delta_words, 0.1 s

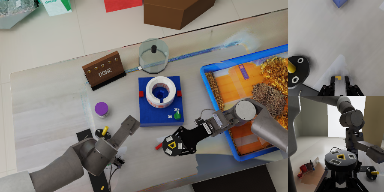R 81 820 143, -89 -1 -45, -45 -1 89, 20. L -101 968 137, 10 99 11, 79 -1 -61, 21. Camera 985, 0 93 36, 100 0 0

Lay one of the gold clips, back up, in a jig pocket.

R right 0 tipaway 0 close 20 L right 3 up 3 away 6 tipnear 6 tipleft 5 close 1
